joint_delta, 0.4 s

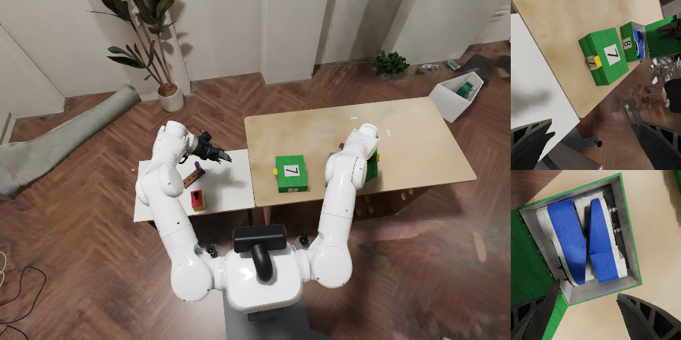R joints 24 -73 -119 -57 16 -47 -9, 521 -484 152, 19 -9 -98, 57 82 4, 56. L joints -29 -72 80 -57 -130 44 -71, 506 119 258, -9 -71 -70, -40 -62 68, 79. Camera -127 11 1316, 48 -2 -88, -8 -100 -2

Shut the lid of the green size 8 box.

R503493475538763464741499 L500500500500500500500501
